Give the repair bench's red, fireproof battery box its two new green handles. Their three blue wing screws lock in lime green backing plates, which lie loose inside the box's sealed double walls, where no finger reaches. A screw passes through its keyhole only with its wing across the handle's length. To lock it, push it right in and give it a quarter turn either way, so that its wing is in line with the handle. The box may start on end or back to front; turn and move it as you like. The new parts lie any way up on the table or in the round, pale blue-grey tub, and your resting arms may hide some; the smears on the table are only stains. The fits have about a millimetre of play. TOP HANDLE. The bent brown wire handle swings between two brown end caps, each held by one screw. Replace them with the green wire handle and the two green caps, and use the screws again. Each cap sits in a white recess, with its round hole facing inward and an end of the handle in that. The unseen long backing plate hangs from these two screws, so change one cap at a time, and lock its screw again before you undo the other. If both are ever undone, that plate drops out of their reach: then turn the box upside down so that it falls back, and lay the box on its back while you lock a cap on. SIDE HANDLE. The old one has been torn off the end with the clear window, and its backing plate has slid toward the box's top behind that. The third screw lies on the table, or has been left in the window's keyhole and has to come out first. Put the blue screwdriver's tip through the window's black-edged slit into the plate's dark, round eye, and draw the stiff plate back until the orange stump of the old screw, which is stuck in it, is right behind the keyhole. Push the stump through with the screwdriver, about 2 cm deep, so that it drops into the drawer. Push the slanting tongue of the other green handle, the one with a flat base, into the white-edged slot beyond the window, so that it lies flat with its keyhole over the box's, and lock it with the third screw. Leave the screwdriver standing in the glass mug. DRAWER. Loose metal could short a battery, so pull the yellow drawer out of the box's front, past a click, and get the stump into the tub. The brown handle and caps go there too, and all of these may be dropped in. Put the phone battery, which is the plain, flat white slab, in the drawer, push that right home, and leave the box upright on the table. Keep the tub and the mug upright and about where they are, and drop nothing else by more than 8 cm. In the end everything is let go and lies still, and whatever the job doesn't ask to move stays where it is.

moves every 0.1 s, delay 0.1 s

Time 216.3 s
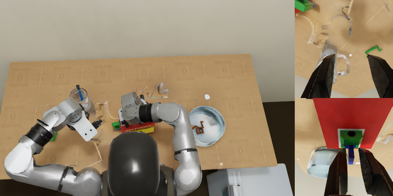C567 R506729327536593508476501597016e523672308 L443711311495600506426500433044e421661270

hold
R501491500
R501483500
R495478498500500501508
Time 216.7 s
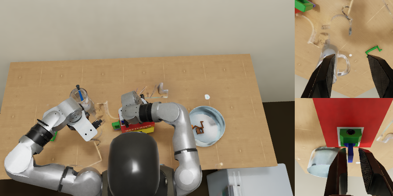C567 R507726327536593508477501597016e522670308 L443711311495600506426500433044e421661270

R490478496499499502508
R475482493498499505505e485482494
R463487490497499508500e478486492
R457495489496500510500
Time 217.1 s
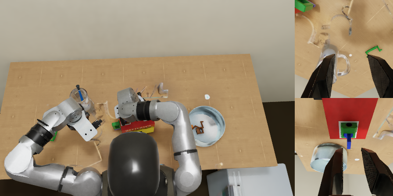C567 R499720325532594507475502597024e519666306 L443711311495600506426500433044e421661270

R457500490497501511500
R462502493498501510500
R468503496499501509500
R478504498499501506500
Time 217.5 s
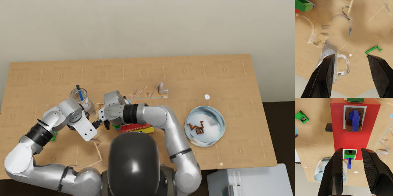C567 R486721321521598503475503597024e511666303 L443711311495600506426500433044e421661270

R484503499500501504500e489500494
R492501501e494497496
R497500501
hold
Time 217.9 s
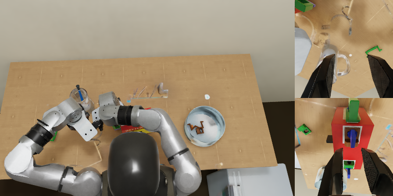C567 R481722320518598502475503597024e508667302 L443711311495600506426500433044e421661270

hold
hold
hold
hold
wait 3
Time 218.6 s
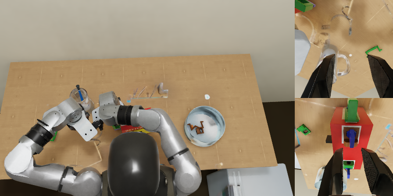C567 R481722320518598502475502597024e508667301 L443711311495600506426500433044e421661270

R501506501500501500500
R501512502500502500500
R501516501
R501516501
R501513502
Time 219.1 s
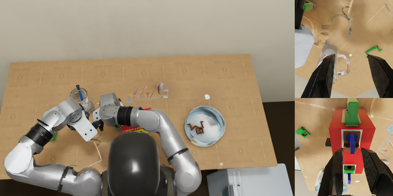C567 R481726320518598501477503597024e507670302 L443711311495600506426500433044e421661270

R501512502
R501507502
R501503502
hold
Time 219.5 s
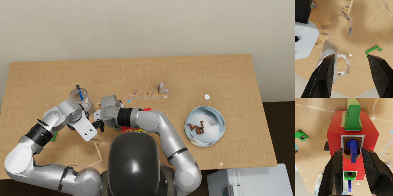C567 R482729320518598502477503597024e507672302 L443711311495600506426500433044e421661270

hold
R501501501501500500476
R501501501501500500476
R501501500500500500489
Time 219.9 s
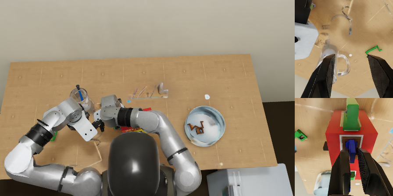C567 R482729321518598503477502597006e507672302 L443711311495600506426500433044e421661270

R500500499500500500495
R500500500500500500495
R500500500500500500495
R500500500
R500500500
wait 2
R500501500500492500495
R500501500500484500495
R500502500500478500495
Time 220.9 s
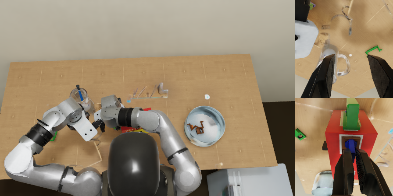C567 R482729321517599504470502595006e508672302 L443711311495600506426500433044e421661270

R500502500500476500495
R500502500501476499495
R499502500501476499495
R500502500500476499495
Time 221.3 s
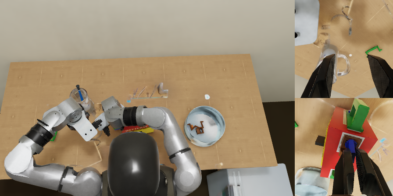C567 R482729321515599508445501583006e512670304 L443711311495600506426500433044e421661270

R500502500500475500495
R500502499500475500495
R499502499500476500495
R499502499500476499495
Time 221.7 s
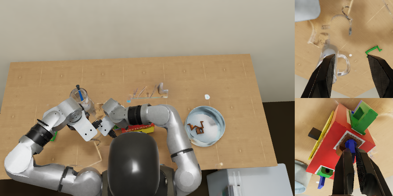C567 R482729321511599512423501564006e516668306 L443711311495600506426500433044e421661270

R499502499500476499495
R500502499500476500495
R500501499500476500495
R500501498500476500495
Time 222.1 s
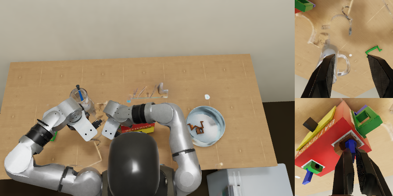C567 R482729322507599515408501540006e519667306 L443711311495600506426500433044e421661270

R500501498500476499495
R500501498500476499495
R499501499500476499495e508503502
R499502498499476500495e508504502
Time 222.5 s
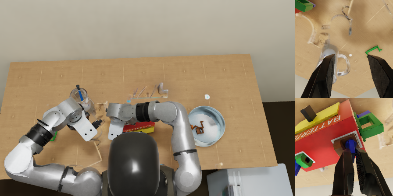C567 R481729322503598517401501512006e521666307 L443711311495600506426500433044e421661270

R499501498499476500495
R500501498499476500495
R500501498499476500495
R500501498499484500495
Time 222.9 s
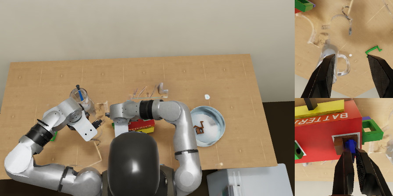C567 R481729322497598517401500484006e523666308 L443711311495600506426500433044e421661270

R500501498499493499495
hold
hold
R500500500500500500495
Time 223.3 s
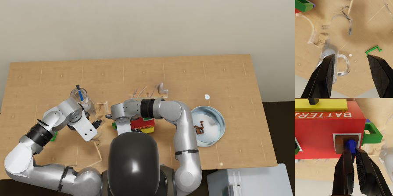C567 R481729322496598517403500478006e524666308 L443711311495600506426500433044e421661270

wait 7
R500498500
R499496500499499499495
R500495499
R500493498
R500492498
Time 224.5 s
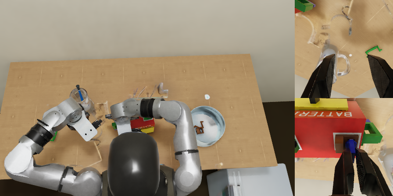C567 R481729322496599517403501476006e524666308 L443711311495600506426500433044e421661270

R500492498
R499493500
R499494502
R499493502
